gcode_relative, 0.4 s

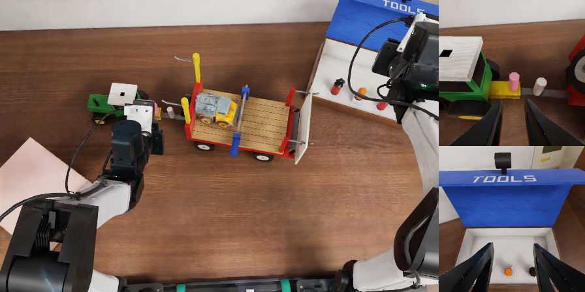R 488 -383 235, 78 -31 -54, -38 -93 -1, 45. L 408 181 91, 86 -11 -50, -12 -99 0, 26. Camera 23 28 898, 36 -2 -93, -4 -100 0

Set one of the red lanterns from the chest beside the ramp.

T1 G91 G1 X-27.3 Y7.8 Z-47.8 A0.0 B0.0 C0.0 S46.0
T2 G91 G1 X0.0 Y0.0 Z0.0 A0.0 B0.0 C0.0 S26.0
